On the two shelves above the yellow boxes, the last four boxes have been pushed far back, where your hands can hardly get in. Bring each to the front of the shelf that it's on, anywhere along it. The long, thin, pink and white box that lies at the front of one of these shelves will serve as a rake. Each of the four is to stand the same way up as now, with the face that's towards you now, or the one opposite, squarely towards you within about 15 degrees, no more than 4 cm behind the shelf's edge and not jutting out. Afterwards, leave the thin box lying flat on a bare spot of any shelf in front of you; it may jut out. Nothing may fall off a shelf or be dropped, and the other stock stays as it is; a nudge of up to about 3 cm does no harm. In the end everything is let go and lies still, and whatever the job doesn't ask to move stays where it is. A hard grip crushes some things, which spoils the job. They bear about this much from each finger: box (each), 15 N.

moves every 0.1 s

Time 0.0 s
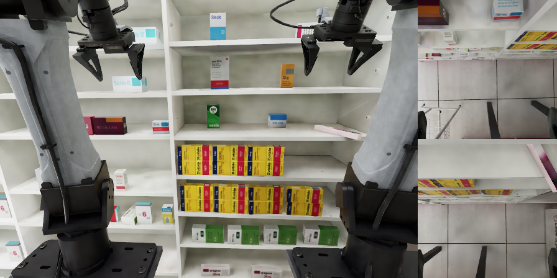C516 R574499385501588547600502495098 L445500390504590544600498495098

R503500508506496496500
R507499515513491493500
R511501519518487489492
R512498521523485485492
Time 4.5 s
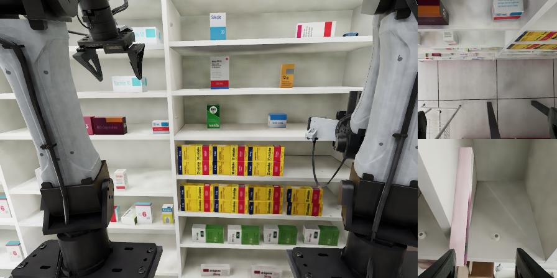C516 R600534401542506591503400505047 L445500390504590544600498495098

R500503501
R500502500
hold
hold
R508496499504504499500
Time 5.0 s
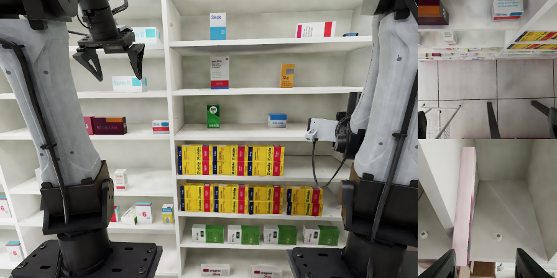C516 R600535401542506590503400506047 L445500390504590544600498495098

R517492497507508497500
R524500499507511497500
R529505501507512497500
R528508506504511498500
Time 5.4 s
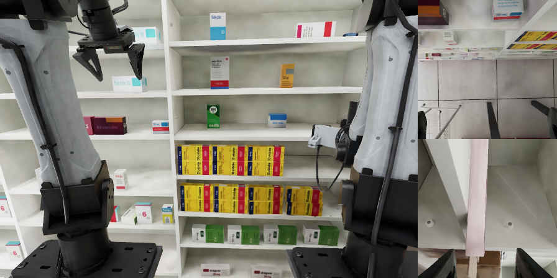C516 R605540401549506587503400505047 L445500390504590544600498495098

R525505509504508499500
R520500510504506499500
R514499507503504499500
R512498508503503499500
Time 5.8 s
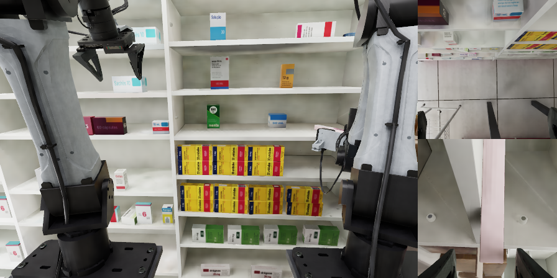C516 R611544404555506583503400505047 L445500390504590544600498495098

R511494510503502499500
R511493512504501498500
R509494510503501499500
R507497509502500499500
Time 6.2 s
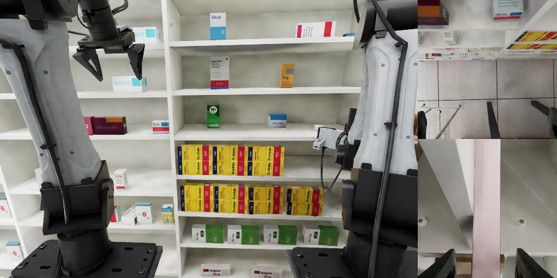C516 R613543406556503583502400503047 L445500390504590544600498495098

R506497509
R502497508502498499482
R498498506501497500482
R496498504501497500490
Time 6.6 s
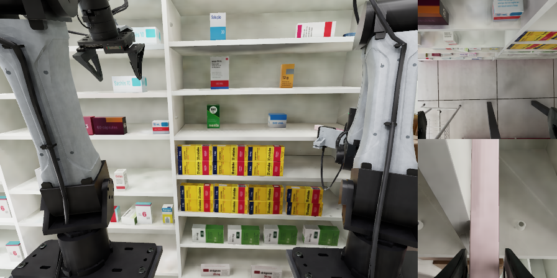C516 R614543408556503583502400502030 L445500390504590544600498495098

R497498503501497500500
R497497503501497500500
R498498503
R498498503
R498498503
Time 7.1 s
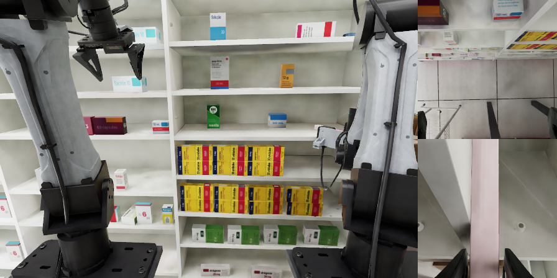C516 R614543408556503583502400502029 L445500390504590544600498495098

R499498502
R500498502
R500498501
R500498501
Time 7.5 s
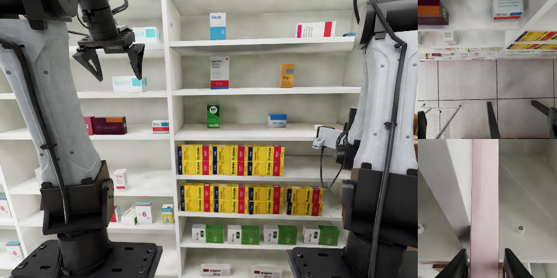C516 R613543408554503584502400502029 L445500390504590544600498495098

R500498501
R501498501
R501498501
hold
hold
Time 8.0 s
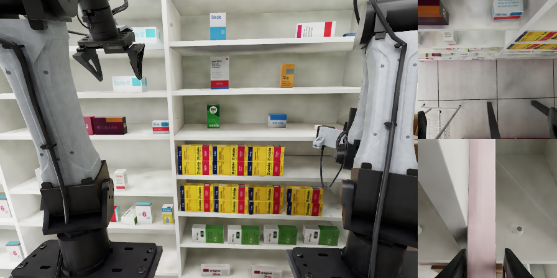C516 R614542409554502584501400502029 L445500390504590544600498495098

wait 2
R500500500500500500495
R500500500500500500495
R500500500500500500495
R500500500500500500495
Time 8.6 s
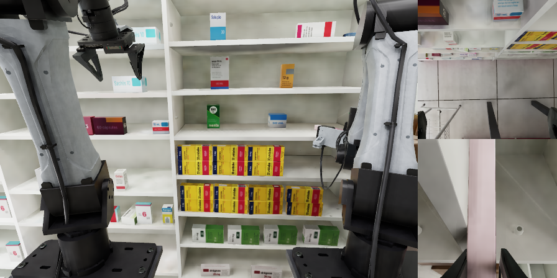C516 R614542409554502584502400502024 L445500390504590544600498495098

R500500500500500500495
R500500500500500500495
R500500500500500500495
hold
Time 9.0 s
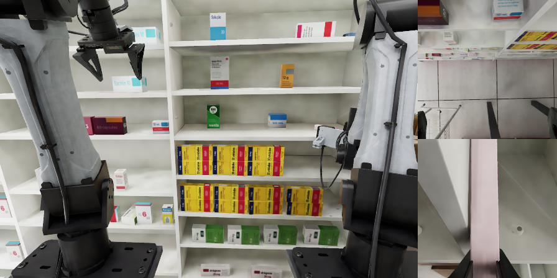C516 R614542409554502584502400502016 L445500390504590544600498495098

hold
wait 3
R500500500500500500495
R500500500500500500495
R500500500500500500495
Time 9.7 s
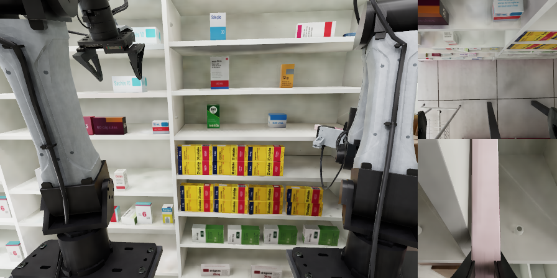C516 R614542409554502584502400502014 L445500390504590544600498495098

R500500500500500500495
R500500500500500500495
R500500500500500500507
hold
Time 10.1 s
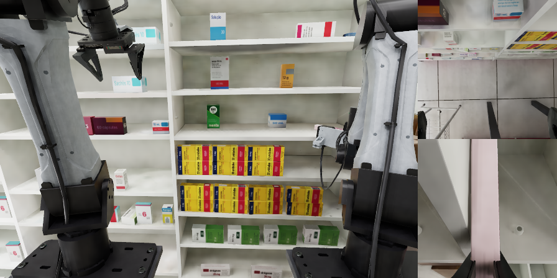C516 R614542409554502584502400502013 L445500390504590544600498495098

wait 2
R499498499498500501500
R498496498496500502500
R490493499496499502500
R482492499497497501500
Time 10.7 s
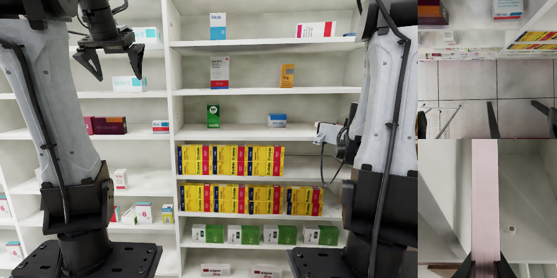C516 R613539409554502584501400501013 L445500390504590544600498495098

R473497500496497502500
R464503501495496502500
R459503504495495502500
R458502505495494501500
